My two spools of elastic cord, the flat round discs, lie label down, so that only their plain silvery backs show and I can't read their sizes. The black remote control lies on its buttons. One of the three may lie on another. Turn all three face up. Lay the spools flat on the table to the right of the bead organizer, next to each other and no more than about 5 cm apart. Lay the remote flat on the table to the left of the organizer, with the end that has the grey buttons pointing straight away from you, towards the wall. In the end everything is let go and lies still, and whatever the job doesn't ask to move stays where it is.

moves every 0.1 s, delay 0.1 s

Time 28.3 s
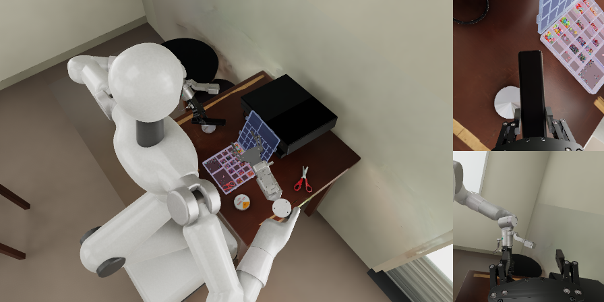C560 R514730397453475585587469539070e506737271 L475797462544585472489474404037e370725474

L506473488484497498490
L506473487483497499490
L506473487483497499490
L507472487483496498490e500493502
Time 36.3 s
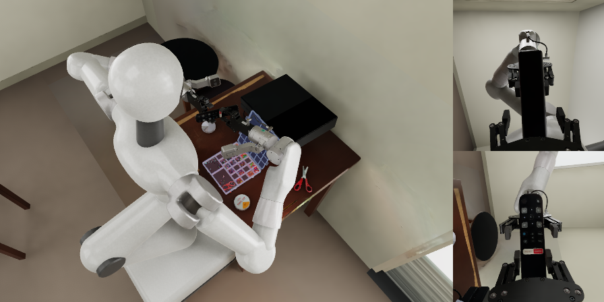C560 R497734426427516567492401515037e526757313 L487735424564484425492401515070e370723475

hold
L499497505
L497494510
L497493514
L497493514500499499500
L498496508
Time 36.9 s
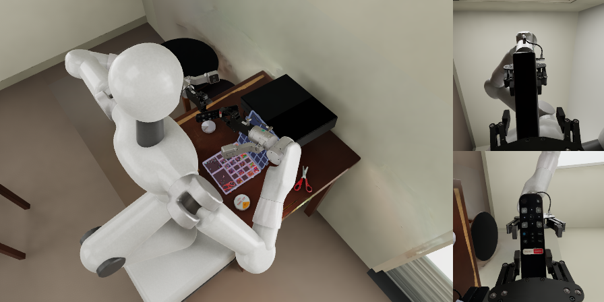C560 R497734426427516567492401515037e526757313 L486732428564483425492402515070e369720475

L495488513502500496500
L491476522504501491500
L488468528506501487500
L487462528506500485500
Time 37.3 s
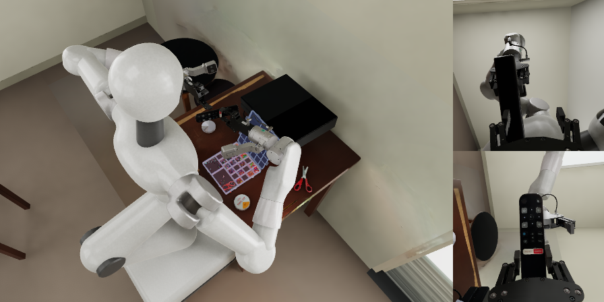C560 R497734426427516567492401515037e526757313 L483724435561479424482402513070e368716476

L487460528507500484500
L487461528507501484500
L487460528506501483500
L487458528506500482500
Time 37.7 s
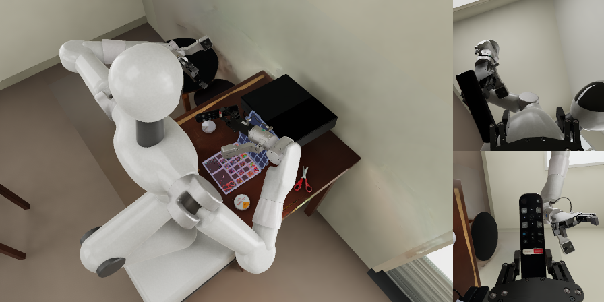C560 R497734426427516567492401515037e526757313 L477708446554472420460409505070e368711476

L493475517504500490500
L499492506501499497500
hold
hold
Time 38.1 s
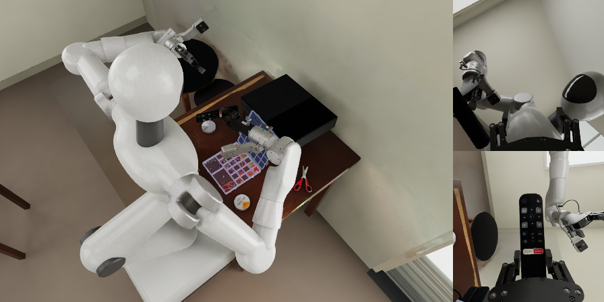C560 R497734426427516567492401515037e526757313 L474700452550469419449414501070e369713476

hold
R499498501500499501490e501500501
R494491501501498505490e501500503
R488481502503497509490e501501505
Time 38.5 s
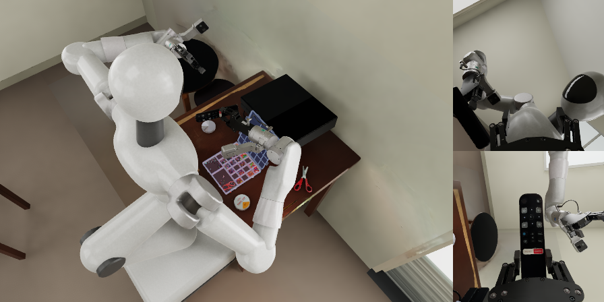C560 R496734426426514566494401515037e526757313 L474700452550469419449414501070e369713476

R483471502505495513490e502501508
R480462502507493517490e503501511
R480455502507492521490e503501513
R482449501506491525490e503501515
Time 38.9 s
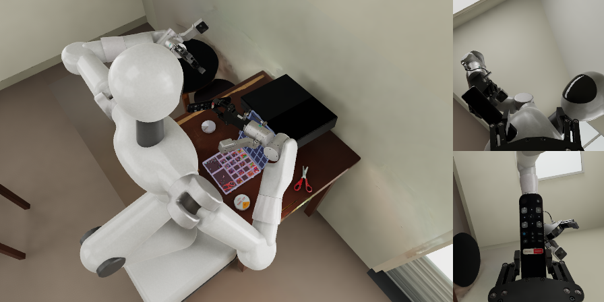C560 R489720427421492560515401507037e527757316 L474700452550469419449414501070e369713476

R487443500506490529490e504500518
R494441501505489531490e504500520
R502442504504489533490e504499522
R510444509501490536490e504498523
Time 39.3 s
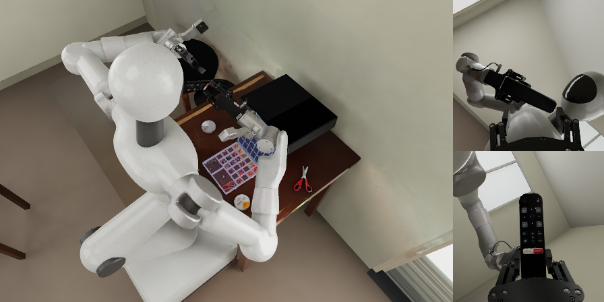C560 R486695427426452547557418505037e528758323 L474700452551469419449414501070e369712476

R518451515498489537490e504498524
R524461522495489538490e504496525
R529473533491490539490e504495526
R529488544487491538490e504494527
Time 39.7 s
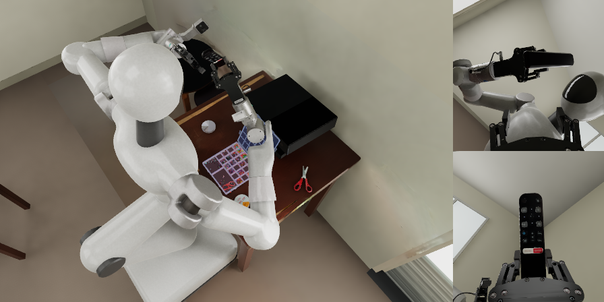C560 R497676435459419542591464519037e530756332 L474700452550469419449414501070e369712476

R526504554483491536490e503493528
R519521561480492535490e503491528
R511539566476493533490e503490528
R499556567472493529490e502489527
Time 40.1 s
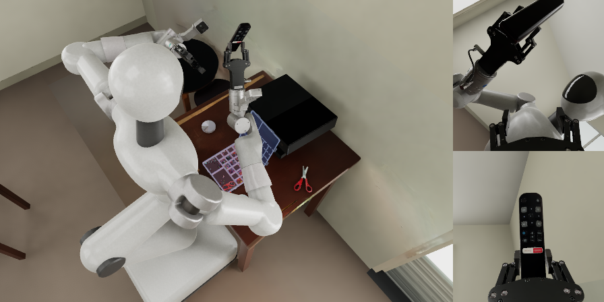C560 R510685462505426567590533530037e531753345 L474700452550469419449414501070e369712476

R490571563469495525490e501488527
R480584556466496522490e501487526
R472593545464496518490e500486526
R467598530464497514490e500486525
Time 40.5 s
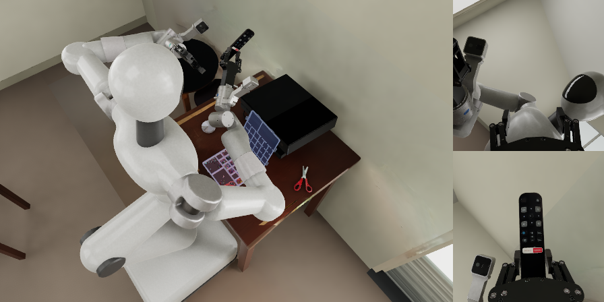C560 R506716484520467592571569510037e531749354 L474700452550469419449414501070e369712476

R467601515464499510490e499485524
R468601501464499506490e498485523
R472596487464499503490e498485521
R479589474465501500490e498485519
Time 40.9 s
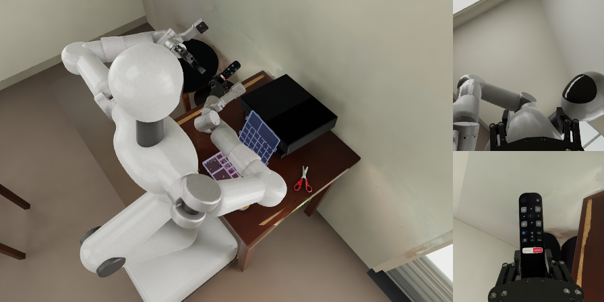C560 R494762488521525595560573468037e531743363 L474700452550469419449414501070e369712476

R485578466468501497490e497486518
R490569460470501496490e497487516
R497558457473502495490e497487515
R501547458476502494490e497488513
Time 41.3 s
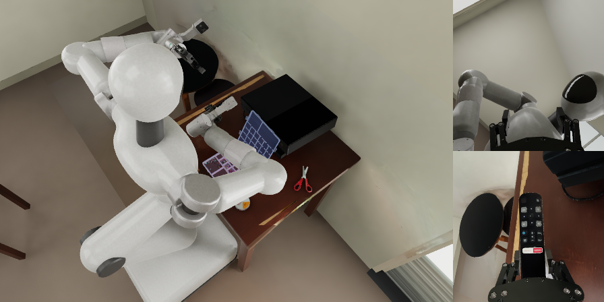C560 R489796471525566571560547435037e530738370 L474700452550469419449414501070e369712476

R504536461479501494490e497490511
R505527466482501495490e497491509
R506519473486501495490e498493507
R505512481491501496490e498495506
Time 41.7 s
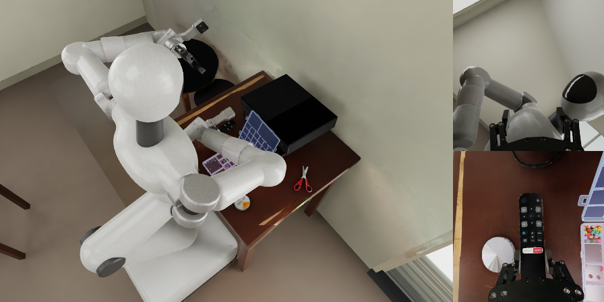C560 R491811455532582547560521423037e529734374 L474700452550469419449414501070e369712476

R503506489495500498490e499497503
R501501497e500498501
hold
hold
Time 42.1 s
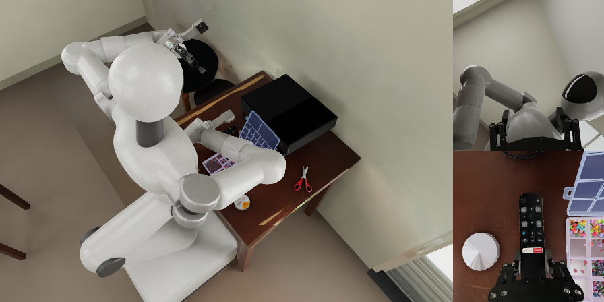C560 R493814450535584541560514421037e528733375 L474700452550469419449414501070e369712476

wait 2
R500501501
R500503501
R500503500
R499504500
R499504500e499497504
R499503500e499496504
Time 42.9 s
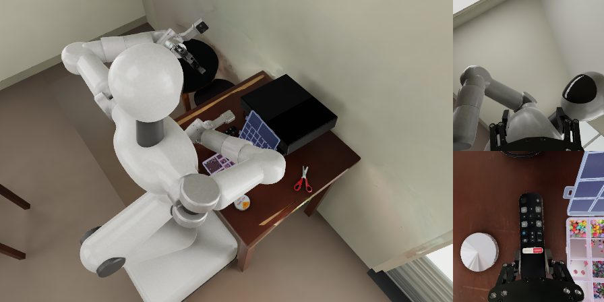C560 R492815450535584541560514421037e528733375 L474700452550469419449414501070e369712476

R501501502
R500502502
R500503501
R499504500
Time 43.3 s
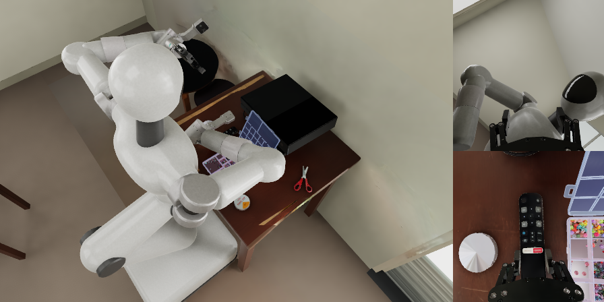C560 R493816451535584541560514421037e528733376 L474700452550469419449414501070e369712476

R499504500
R499504501
R500503501
R500503500
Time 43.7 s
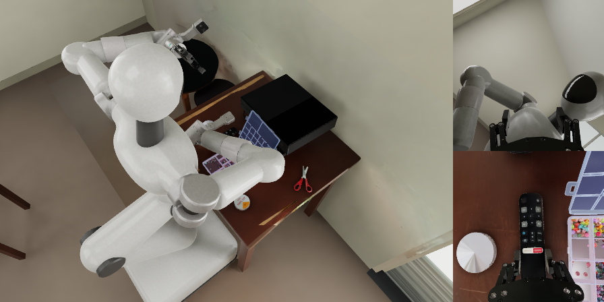C560 R493817451535584541560514421037e527733376 L474700452550469419449414501070e369712476

R499504500
R500500500
R500500500
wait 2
R500500500500500500514
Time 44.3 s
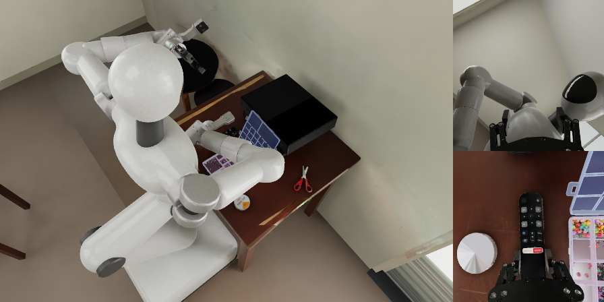C560 R493817451535584542560514422037e527733376 L474700452550469419449414501070e369712476

R500500500500500500512
R500500500500500500509
hold
hold
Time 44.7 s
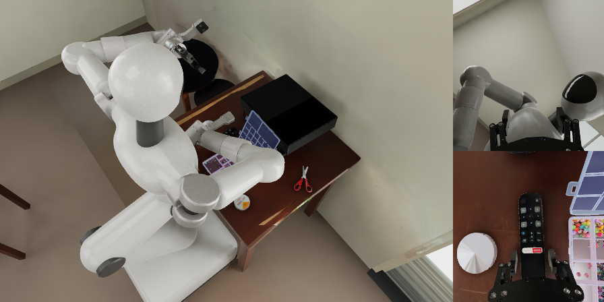C560 R492817451535584542560514422047e527733376 L474700452550469419449414501070e369712476

hold
hold
R500488499501499501523
R501476498502499501523
R503470496506497503514
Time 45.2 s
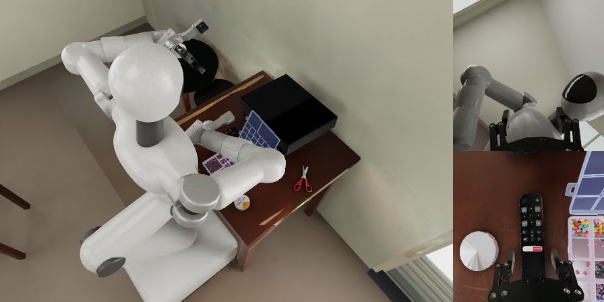C560 R492814450534584542561515422062e529732374 L474700452550469419449414501070e369712476

R504469494510494506500
R507469490512493507500
R508469488513493508500
R508469487514492509500e528483451
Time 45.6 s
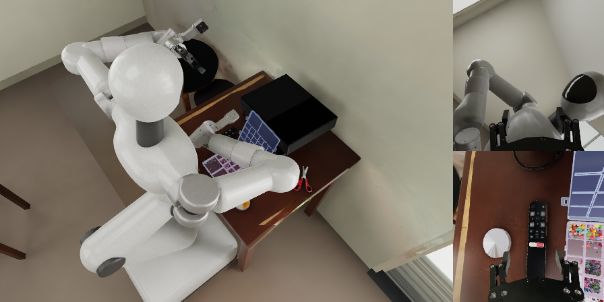C560 R493802448522579557566532432070e539727363 L474700452550469419449414501070e369712476

R509469487514492509500e524483447
R510469486513493508500
R510470486513493508500
R509470486513493508500
